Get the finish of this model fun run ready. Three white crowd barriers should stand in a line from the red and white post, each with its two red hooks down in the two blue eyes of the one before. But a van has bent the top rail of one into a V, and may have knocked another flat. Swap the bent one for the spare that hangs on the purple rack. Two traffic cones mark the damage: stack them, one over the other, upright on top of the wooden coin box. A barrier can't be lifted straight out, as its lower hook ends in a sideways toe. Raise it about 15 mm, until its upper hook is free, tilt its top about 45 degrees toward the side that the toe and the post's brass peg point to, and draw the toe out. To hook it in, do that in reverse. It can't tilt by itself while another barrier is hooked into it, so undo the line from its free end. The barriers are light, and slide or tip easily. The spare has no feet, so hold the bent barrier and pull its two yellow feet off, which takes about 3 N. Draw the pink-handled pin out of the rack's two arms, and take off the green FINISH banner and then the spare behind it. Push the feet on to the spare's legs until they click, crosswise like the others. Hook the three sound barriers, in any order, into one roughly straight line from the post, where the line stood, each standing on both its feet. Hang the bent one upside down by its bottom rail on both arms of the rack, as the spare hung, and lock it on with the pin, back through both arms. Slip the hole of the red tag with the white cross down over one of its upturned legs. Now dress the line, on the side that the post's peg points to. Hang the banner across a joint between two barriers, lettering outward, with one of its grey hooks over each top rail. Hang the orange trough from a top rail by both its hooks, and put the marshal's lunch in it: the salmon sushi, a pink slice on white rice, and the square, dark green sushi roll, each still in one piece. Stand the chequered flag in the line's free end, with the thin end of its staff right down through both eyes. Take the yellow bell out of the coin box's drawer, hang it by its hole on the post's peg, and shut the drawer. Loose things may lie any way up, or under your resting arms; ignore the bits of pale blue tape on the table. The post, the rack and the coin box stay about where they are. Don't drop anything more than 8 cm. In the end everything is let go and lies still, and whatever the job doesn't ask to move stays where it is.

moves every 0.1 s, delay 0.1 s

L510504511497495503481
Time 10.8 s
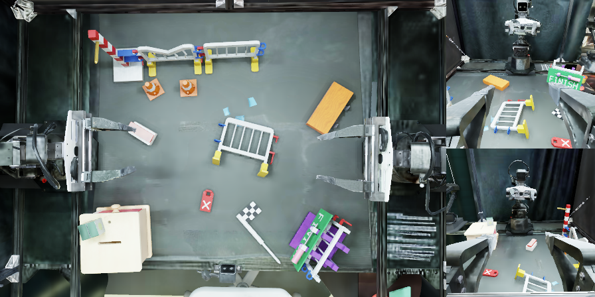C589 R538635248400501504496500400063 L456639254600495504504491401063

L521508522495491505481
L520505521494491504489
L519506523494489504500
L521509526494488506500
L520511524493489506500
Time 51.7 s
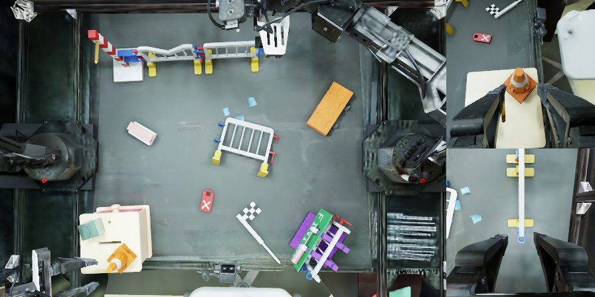C589 R514676317478598501505502400032 L429660187578563505506499400035

R501490498
R500489498
R501488499
R500488498
R500488498
R500489498
R500488498
R501488499
R501489498
R500488498
R500488498
R501489498
R500488498
R501489498
R501489498
R500488498
R500488498
R500489498
R501488499
R501489498
R500488498
R500488498
R500488498
R500488498
R500488498
R501489498
R500491499
R500495499
R501496500
R500497499
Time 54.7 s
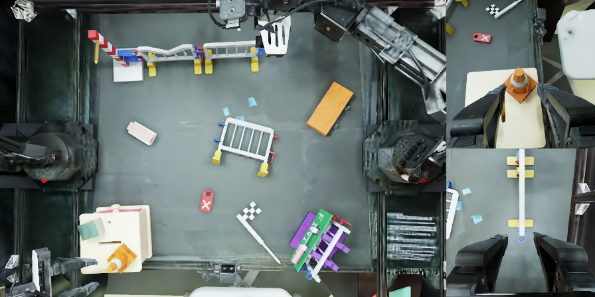C589 R514675317477597502505503400032 L429660187578563505506499400035

R498508499499500500500
R495521497499499499500
R495528497
R494530496
R495525496
R496520497
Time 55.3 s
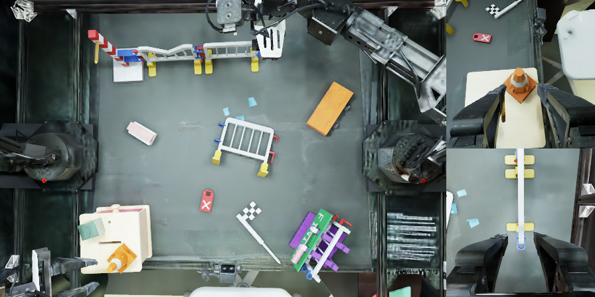C589 R512681317477597502504503400032 L429660187578563505506499400035

R497514497
R499509497
R500505498499500499468
R499502499499500500468
R497495500500500501482
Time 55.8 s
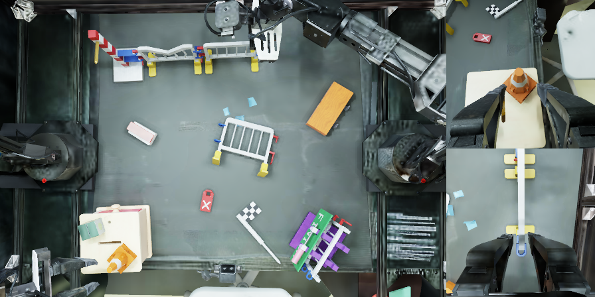C589 R512684317477597502504503400013 L429660187578563505506499400035

R495489499501499501493
R495488499501499502493
R495487500501499501493
R496485499
R496485499
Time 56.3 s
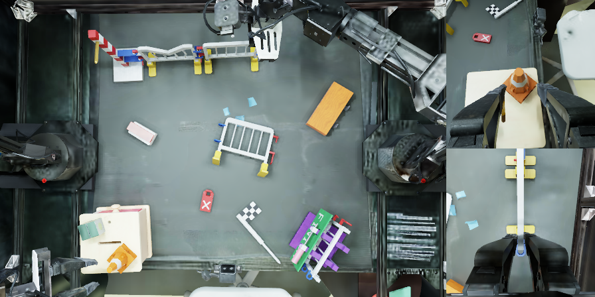C589 R511682317477597501505503400007 L429660187578563505506499400035

R496485499
R496487500
R496489500
R496491499
R498495500
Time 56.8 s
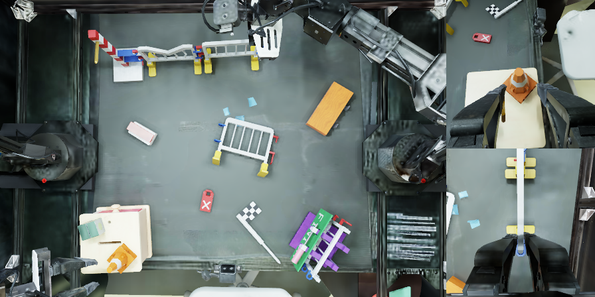C589 R511680317477597501506502400007 L429660187578563505506499400035

R499498500501501501493
R500500499500501500493
R501500498
R501501497
hold
R500500498
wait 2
R500500498
hold
R501500496504500500493
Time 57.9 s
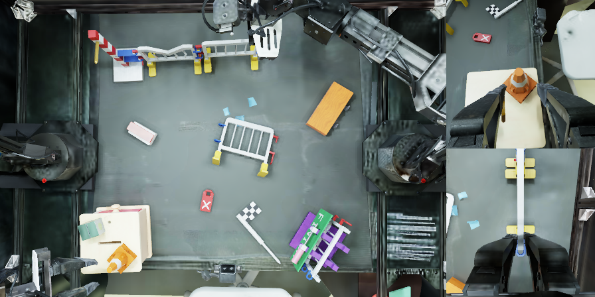C589 R511680317477597501505503400007 L429660187578563505506499400035

R501500492508499500493
R499497491511499502493
R498496492513499502493
R499497493514499502493
R500499492515499501493
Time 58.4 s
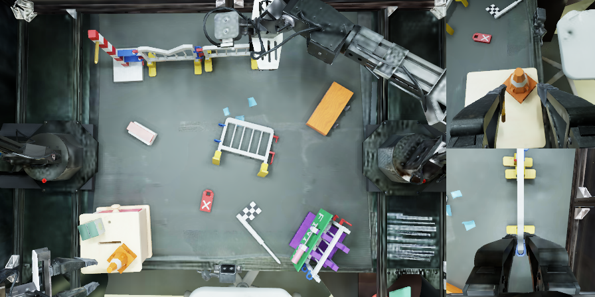C589 R511681315477596514505515401007 L429660187578563505506499400035

R500499490517499501493
R499500489517499501493
R498501488518499501493
R499502490518499501493
R499502490518498501493
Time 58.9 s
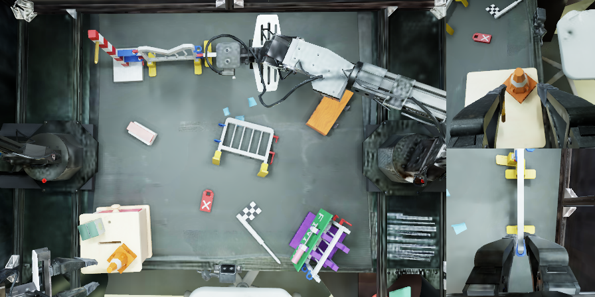C589 R512681311476590537503538408007 L429660187578563505506499400035

R499502491518497501493
R500506491518497499493
R500509491518498499493
R499508491518498499493
R499507491518497499493
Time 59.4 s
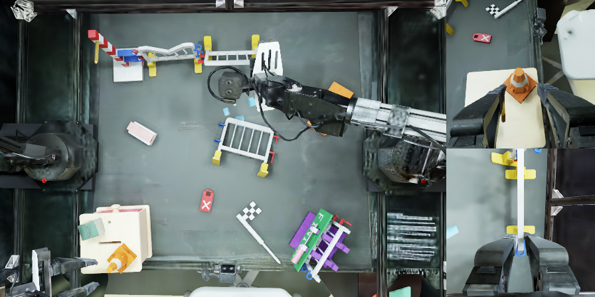C589 R512683306475578558502560420007 L429660187578563505506499400035

R499507492519497498493
R500509493519498498493
R500510493519498497493
R500510494518498497493
R500510494518498498493
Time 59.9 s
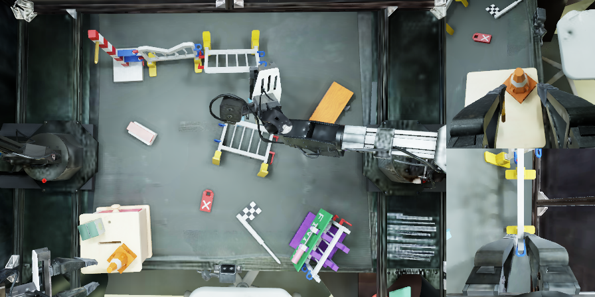C589 R512684303474560576502579439007 L429660187578563505506499400035

R500510495519498498493
R500509495519498498493
R500509496519499498493
R500499497515499499493
R500489497512499500493
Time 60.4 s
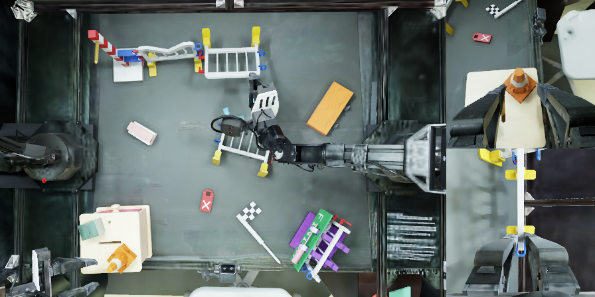C589 R512686301474539588502592460007 L429660187578563505506499400035

R500489498507499500493
R503491499502500500493
R506490501498500500493
R506489501497500500493
R507491503497500499493
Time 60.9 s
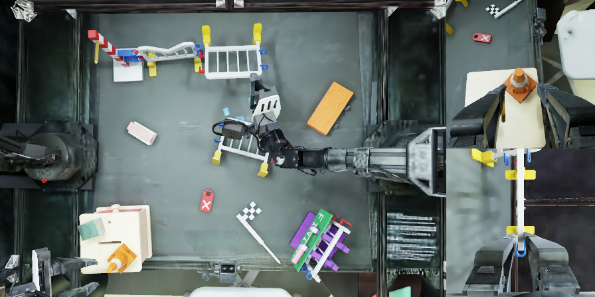C589 R513682299473535590502593464007 L429660187578563505506499400035

R507492504498500499493
R507492505498501500493
R506494505
R504497504
R503498504
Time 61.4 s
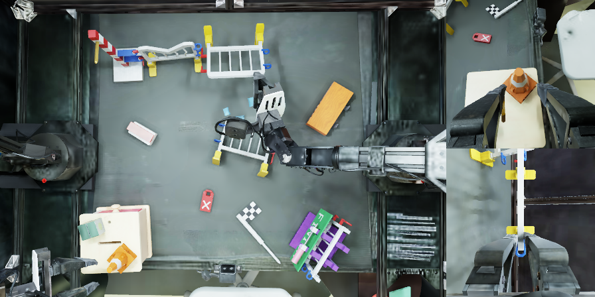C589 R514679299473539588502591460007 L429660187578563505506499400035

R501500503
R499501502501500499493
R499501503
R499501503
R499501502
R500500503
R499500503
R500500503
R499500503
R499500503
R500500503
R499500503
R499500503
R499500503
R499500503
R499500503
R500500503
R500500503
R499500503
R499500503
R499500503
R499500503
R499500503
R499500502
R499500503
R499500503
R499500503
R510489504501502498493
R520478506501504498493
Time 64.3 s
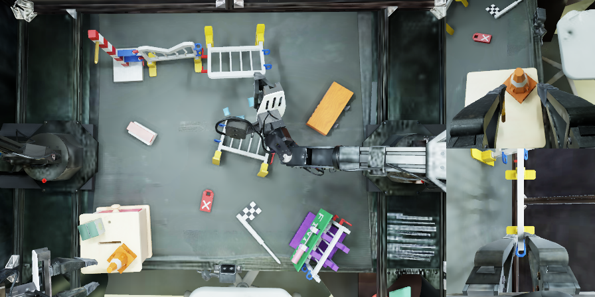C589 R515679299474540588503591459007 L429660187578563505506499400035

R522475506500505499493
R524472507500506498493
R526471507500508497493
R528467508500509496493
R518477507500507498493
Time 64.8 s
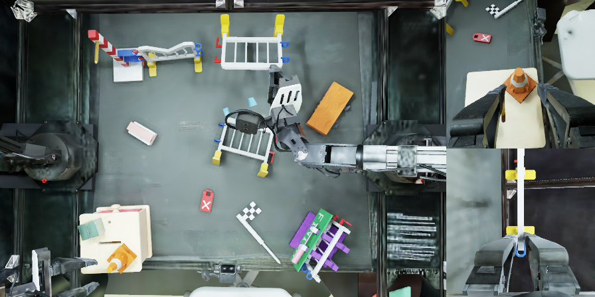C589 R524668301482542589504591458007 L429660187578563505506499400035

R520479505498507497493
R525478503496507495493
R531475504495508494493
R535478506493509494493
R538484506491510492493
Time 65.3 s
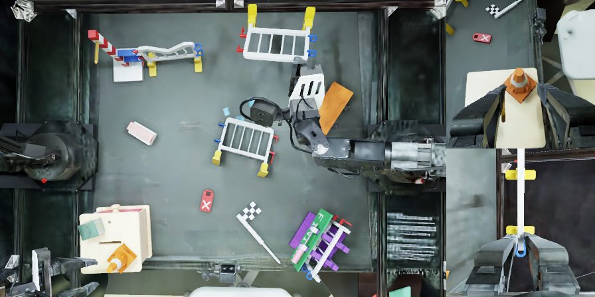C589 R537660302495548588508588453007 L429660187578563505506499400035

R529488506492509494494
R530493507490509494494
R533495508487509492494
R537498511485511492494
R537502512484512493493
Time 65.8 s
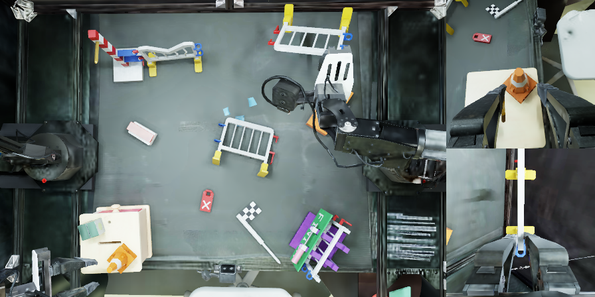C589 R553657305513562578512577437007 L429660187578563505506499400035

R534504511484511494493
R532505510483510495493
R529505507481508497493
R528503505481508499494
R525502502480507502493
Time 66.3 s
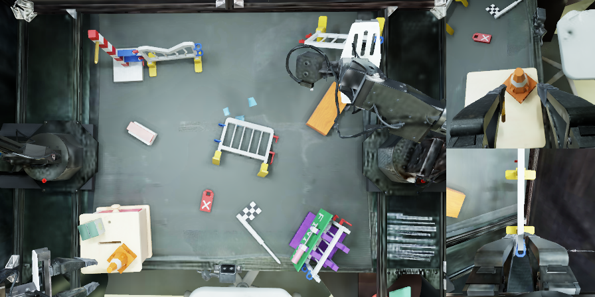C589 R569661308529578555508555417007 L429660187578563505506499400035

R523502501480505503494
R520500499480504506494
R518499499481503507493
R514496499482502510493
R511494500483500513493
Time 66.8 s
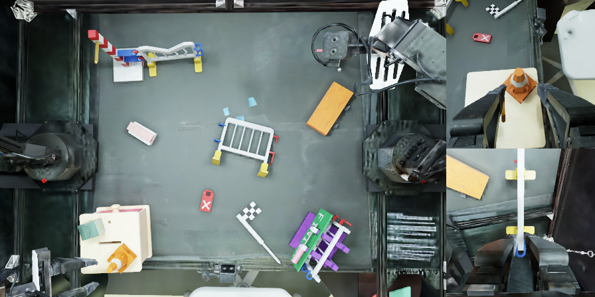C589 R580663306526593526501527404007 L429660187578563505506499400035

R504498504485499515493
R498502508487498517494
R490513511488496518494
R485522515489496518494
R480529519492497516494
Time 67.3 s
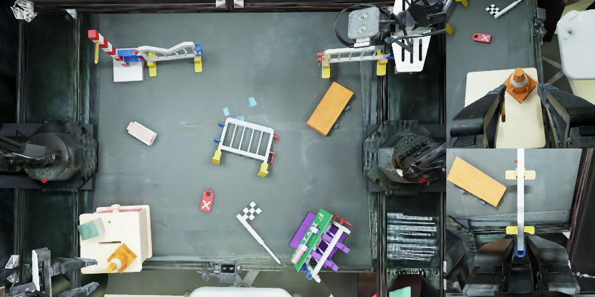C589 R580664307503600506501506400007 L429660187578563505506499400035

R480531520495498514494
R481530517496498512494
R486523512497499509494
R490520510497500506494
R492519509497500505494
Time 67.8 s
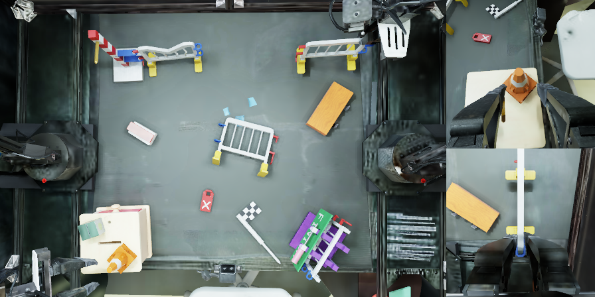C589 R572673314484599502504502400007 L429660187578563505506499400035

R494519508498500504494
R495516507498501504494
R496514505498501503494
R497513504498500503494
R497512504498500503494
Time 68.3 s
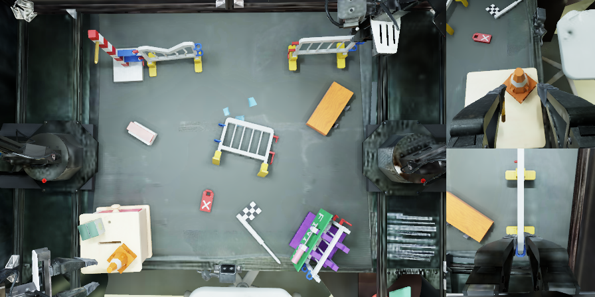C589 R569678317479598501504502400007 L429660187578563505506499400035

R497510503
R499508502
R500506500
R499504500499500500494
R498501501500500501494
R498502501
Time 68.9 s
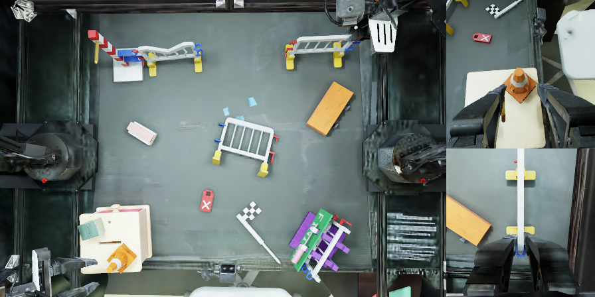C589 R568679318477597501504502400007 L429660187578563505506499400035

R498502500
R498502500
R498502500
R499502500
R498502500
R498502500
R498502499
R499502500
R498501500
R499502499
R499502500
R498502499
R498502500
R498502500
R499502500
hold
R498502500
R498502500
R498502500
R499502500
R498502499
R499502500
R499502500
R498502499
R499508499
R499513499498500500494
R499515497
R499515497
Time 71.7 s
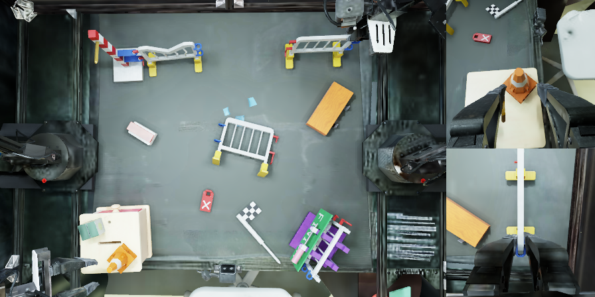C589 R568681319477597502504503400007 L429660187578563505506499400035

R500514498
R499514498
R499513498
R499510498498500500515
R500509498497500500515
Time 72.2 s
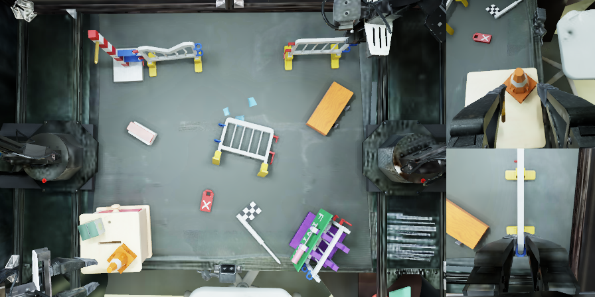C589 R568684318476597502503503400008 L429660187578563505506499400035

R500508498497499500512
R500507498
R500507498
R499506498
R500506498
